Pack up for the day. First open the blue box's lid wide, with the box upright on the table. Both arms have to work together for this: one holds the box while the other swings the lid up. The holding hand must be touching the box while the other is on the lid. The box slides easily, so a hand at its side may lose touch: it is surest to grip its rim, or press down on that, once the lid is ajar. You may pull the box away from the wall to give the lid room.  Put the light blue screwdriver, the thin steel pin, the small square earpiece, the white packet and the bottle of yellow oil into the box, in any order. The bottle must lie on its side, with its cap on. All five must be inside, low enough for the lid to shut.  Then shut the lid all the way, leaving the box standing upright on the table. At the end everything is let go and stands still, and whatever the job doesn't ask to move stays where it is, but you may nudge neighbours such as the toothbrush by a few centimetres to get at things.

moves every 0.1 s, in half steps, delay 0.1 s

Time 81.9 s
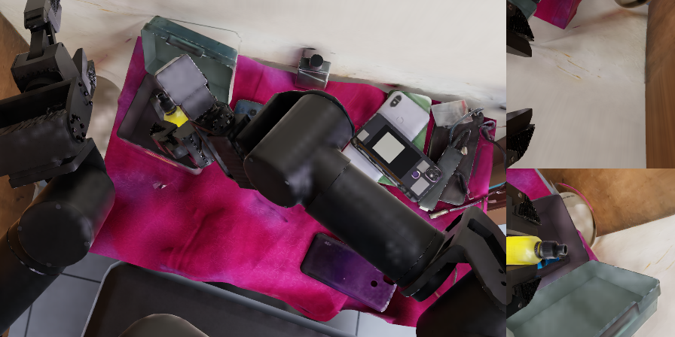C581 R469742309455581538575511565033e557664236 L440700330492566574473427563062e408681219

R495522497
R495516497
R495514497e500494506
R495514497e500494506
R503516501
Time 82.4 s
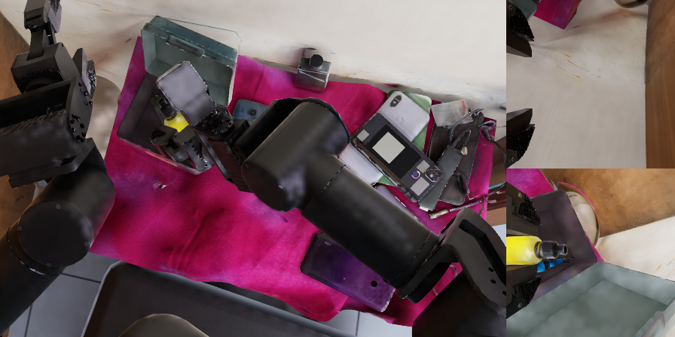C581 R469747308455581537575512565033e556664236 L440700330492566574473427563062e408681219

R501516502
R496510499
R495504497498500501514
R496500499501500502508
R496498499501500502506
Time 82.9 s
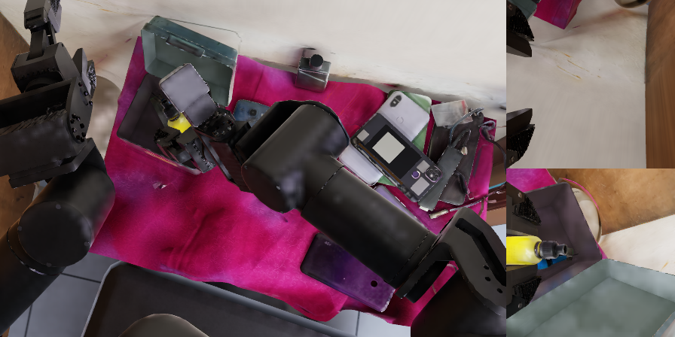C581 R469749309455581537575511565036e556664236 L440700330492566574473427563062e408681219

R497500497
R497500497
hold
hold
hold
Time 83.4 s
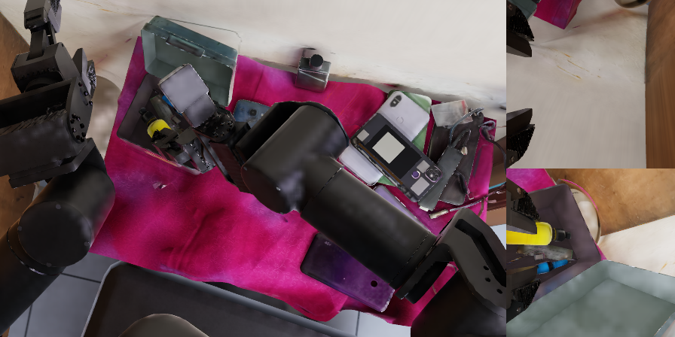C581 R469749308455581538575511565040e556664236 L440700330492566574473427563062e408681219

hold
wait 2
R501470502
R503440501
R527414506509492503522
R549410503517486507522
